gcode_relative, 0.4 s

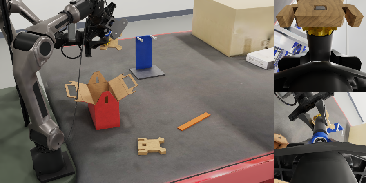R 298 -12 334, 37 70 -61, 67 25 70, 40. L 316 64 288, 76 -63 16, 22 48 85, 38. Camera -63 -1136 692, 35 81 -47, 92 -40 0

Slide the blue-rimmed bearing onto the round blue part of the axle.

T1 G91 G1 X1.1 Y5.5 Z-3.0 A0.0 B0.0 C0.0 S27.4
T2 G91 G1 X0.1 Y0.0 Z-0.3 A0.0 B0.0 C0.0 S24.6
